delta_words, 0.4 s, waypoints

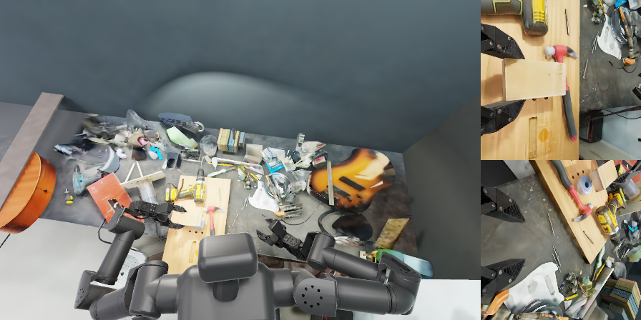R 112 1194 227, -51 72 48, 68 -1 73, 62. L -279 1207 260, 64 76 -5, -7 0 -100, 62. Camera 1308, 0 90 44, 100 0 0

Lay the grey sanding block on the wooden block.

R right 41 down 12 near 16 tipnear 1 cw 14 close 1 L left 46 down 14 near 1 cw 1 tipright 1 close 22
